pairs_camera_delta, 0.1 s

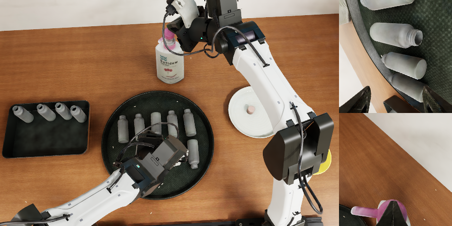R 4 -228 754, -70 -26 67, 57 -76 30, 0. L -65 79 830, -12 -38 92, -15 92 36, 50. Camera 891, -2 -37 -93

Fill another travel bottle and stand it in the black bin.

R: position x=+0 y=+0 z=+0 grip=+1 | L: position x=+63 y=+12 z=-5 rotation rx=-10.8 ry=-3.4 rz=+28.1 grip=-1
